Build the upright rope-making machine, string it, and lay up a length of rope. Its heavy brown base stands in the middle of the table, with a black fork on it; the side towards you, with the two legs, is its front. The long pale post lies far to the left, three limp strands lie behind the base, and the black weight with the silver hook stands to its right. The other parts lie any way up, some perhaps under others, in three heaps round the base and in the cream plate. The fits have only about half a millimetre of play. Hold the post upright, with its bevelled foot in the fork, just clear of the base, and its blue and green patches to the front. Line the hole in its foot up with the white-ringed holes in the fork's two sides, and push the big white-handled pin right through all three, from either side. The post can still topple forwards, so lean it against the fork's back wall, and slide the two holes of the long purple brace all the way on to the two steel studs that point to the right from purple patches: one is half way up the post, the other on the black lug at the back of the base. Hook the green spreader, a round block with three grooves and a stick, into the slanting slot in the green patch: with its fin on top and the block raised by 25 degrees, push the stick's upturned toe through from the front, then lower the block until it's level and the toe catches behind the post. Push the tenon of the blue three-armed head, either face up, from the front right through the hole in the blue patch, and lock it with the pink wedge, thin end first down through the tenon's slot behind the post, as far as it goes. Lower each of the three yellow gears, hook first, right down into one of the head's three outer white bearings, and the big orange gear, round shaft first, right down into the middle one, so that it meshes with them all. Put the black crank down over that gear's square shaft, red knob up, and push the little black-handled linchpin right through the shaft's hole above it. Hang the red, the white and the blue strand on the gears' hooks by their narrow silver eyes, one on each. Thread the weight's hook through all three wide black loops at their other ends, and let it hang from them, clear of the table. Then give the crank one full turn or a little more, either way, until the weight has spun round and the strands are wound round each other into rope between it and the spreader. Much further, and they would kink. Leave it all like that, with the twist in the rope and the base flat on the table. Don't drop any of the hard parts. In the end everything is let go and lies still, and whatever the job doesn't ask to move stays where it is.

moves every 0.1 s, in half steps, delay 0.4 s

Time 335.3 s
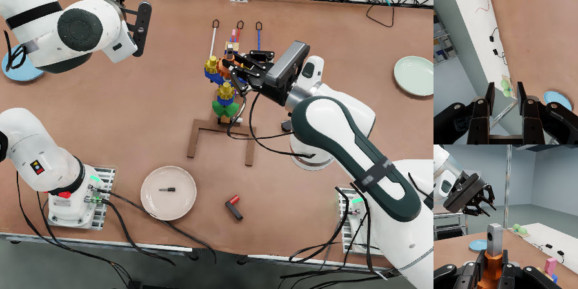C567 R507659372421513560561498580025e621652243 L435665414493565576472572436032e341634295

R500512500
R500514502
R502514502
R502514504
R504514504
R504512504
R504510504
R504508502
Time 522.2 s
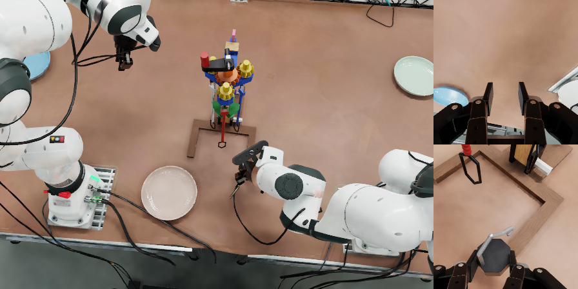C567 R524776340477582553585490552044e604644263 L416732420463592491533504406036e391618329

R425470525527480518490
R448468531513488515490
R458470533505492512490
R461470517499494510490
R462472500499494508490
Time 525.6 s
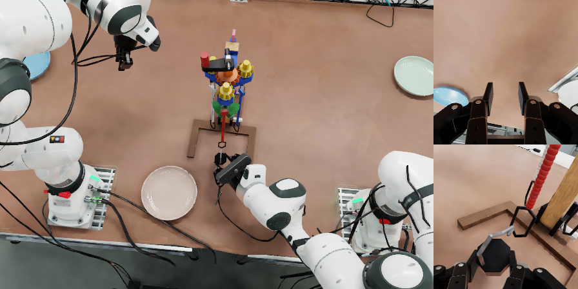C567 R505774350456553572577482561044e598681240 L416732420463592491533504406036e391618329

R499508514
R499506514
R499506514
R499506510
R500506506
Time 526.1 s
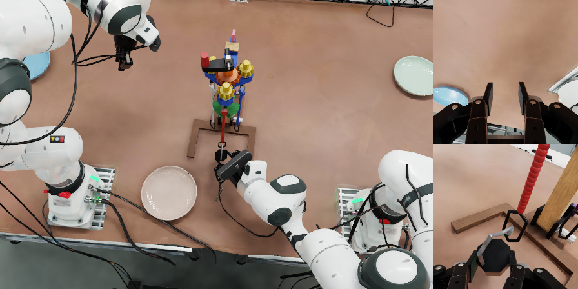C567 R506774354456553572577482561044e595681242 L416732420463592491533504406036e391618329

R500508500
R500508498
R498506498
R498506498
R498504500
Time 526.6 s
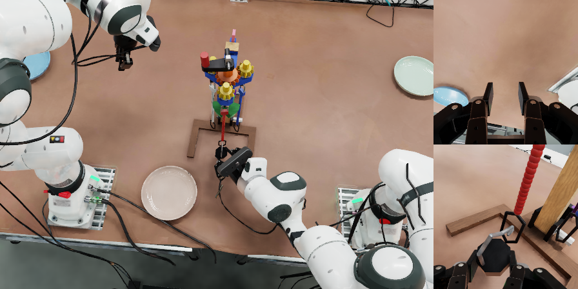C567 R506774356456553573578482560044e593681243 L416732420463592491533504406036e391618329

hold
hold
hold
hold
hold
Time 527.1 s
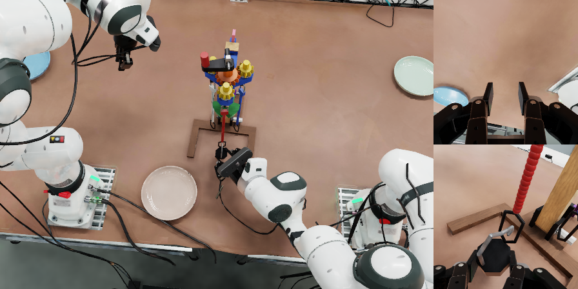C567 R506775356455553572577482561044e593681243 L416732420463592491533504406036e391618329

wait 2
R499506508502502500490
R499512516
R500516526
R498518534
R488514535504510502490
R482510535504518502490e492544495
R474504528506526502490
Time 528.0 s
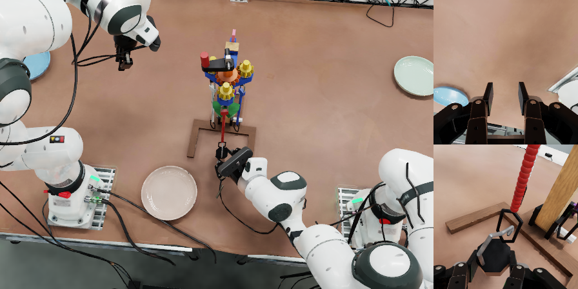C567 R507776356456554572578483561044e592681244 L416732420463592491533504406036e391618329

R467496522506530502490
R465488520508532503490
R465484518510532503490
R469484518512532505490
R469484518512532505490
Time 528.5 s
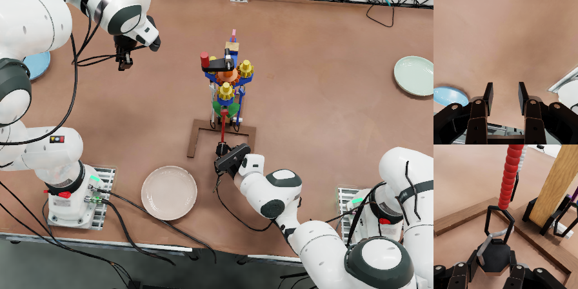C567 R507779361463556574582483554044e589681246 L416732420463592491533504406036e391618329

R471484520512534505490
R471486520512534505490
R467486520512534505490
R465488520510532503490
R464490526510526503490
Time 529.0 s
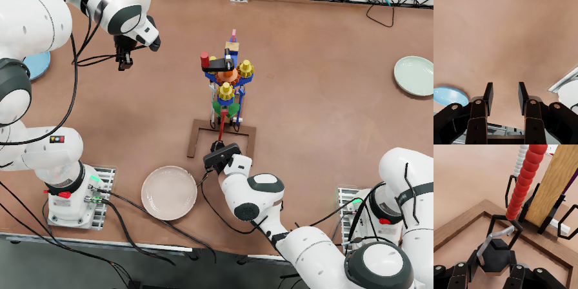C567 R502778363481557580592482535044e589685245 L416732420463592491533504406036e391618329

R464492530510520503490
R468494530510514503490
R477496524510510501490
R481496519510506501490
R485496515510504501490
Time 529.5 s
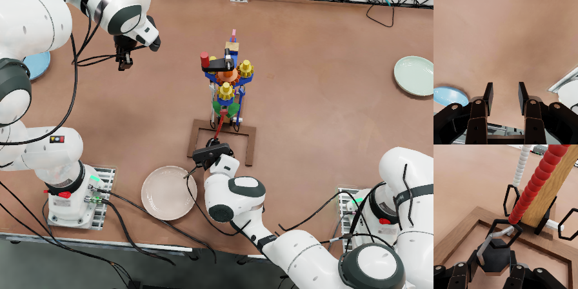C567 R497776365495556583597482518044e586689247 L416732420463592491533504406036e391618329

R485494515510504501490e492528505
R483494517510504501490e490526507
R485494517510504499490
R489494513510504499490
R493494508510502499490
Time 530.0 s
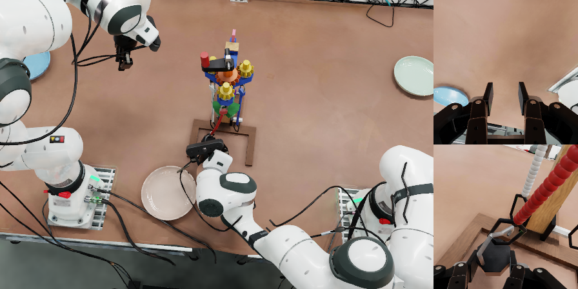C567 R494776368497556583597483516044e583691250 L416732420463592491533504406036e391618329

R496494504510502499490
R498496502510502499490
R498496502510502499490
R498496502510502499490
R498496504508502499490
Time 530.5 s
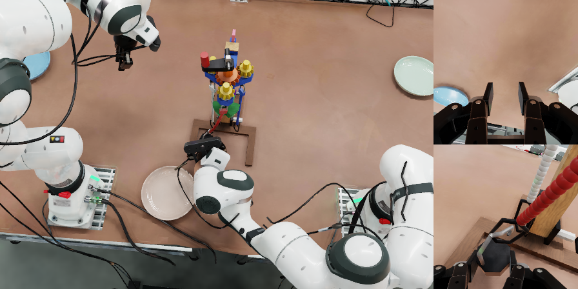C567 R493776370497556583598484515044e581691251 L416732420463592491533504406036e391618329

R500494504508500499490
R500494502
R502494500
R502496498
hold
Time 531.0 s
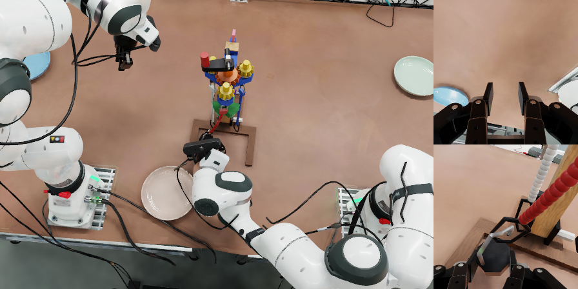C567 R492776371498553585598483513044e581693251 L416732420463592491533504406036e391618329

hold
R504502500
R504502500
R504504500
R504504500
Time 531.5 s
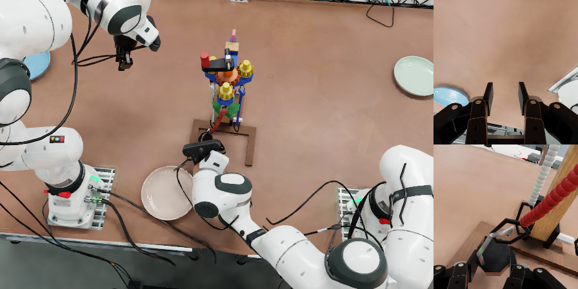C567 R492775371497551586598483514044e582695250 L416732420463592491533504406036e391618329

R504504500
R504504500
R504504500
R504504498
R502504498
R500504496
R500504496
R500504496
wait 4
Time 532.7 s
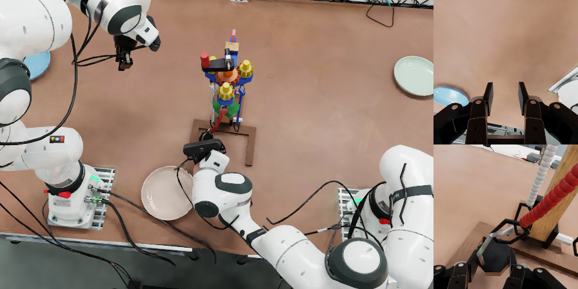C567 R492775371498552586598483513044e582695250 L416732420463592491533504406036e391618329

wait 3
R502498506498498498490
R507496510496498496490
R511496513496498496490
R513496513494498496490
R513498511
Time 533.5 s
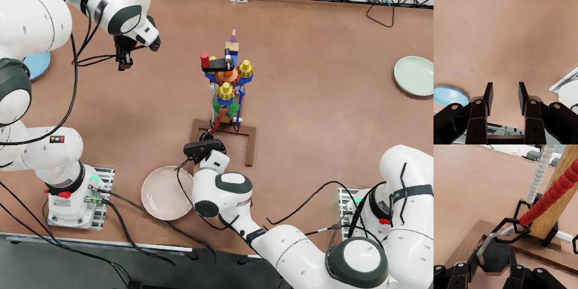C567 R493775371498552585598483513044e582694250 L416732420463592491533504406036e391618329

R513500509
R511500509
R511500509
R511500511
R511500511
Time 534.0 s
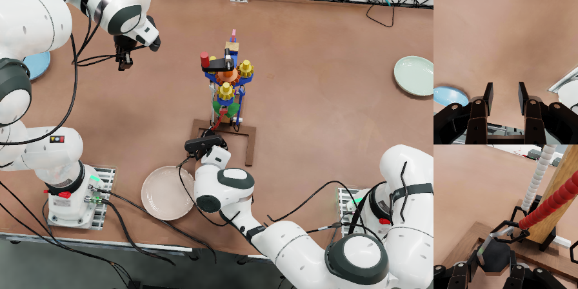C567 R495775373498554584597481515044e581692251 L416732420463592491533504406036e391618329

R507500510
R504500504
hold
hold
hold
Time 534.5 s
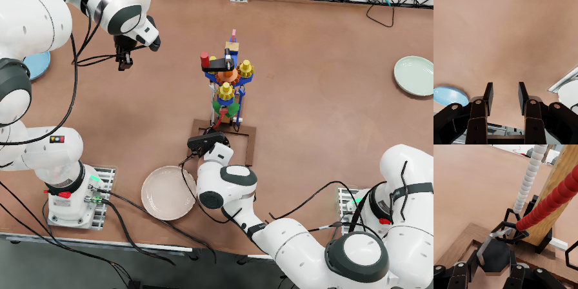C567 R496775375498554584597481515044e580691252 L416732420463592491533504406036e391618329

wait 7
R502506506
R507512512
R513516519
R516518525
R523514519498508500490
R529508508498512502490
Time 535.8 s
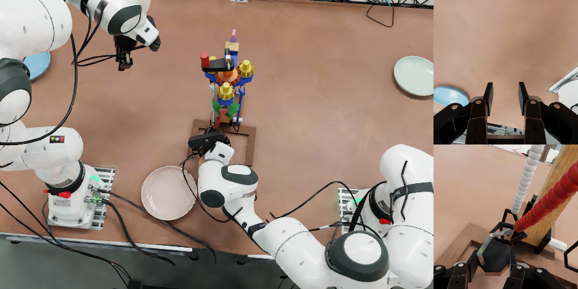C567 R497775376498555584597481515044e580690252 L416732420463592491533504406036e391618329

R533500490500520502490
R538496475500526502490
R542490463500526502490
R535484458502524504490
R524482466502518504490
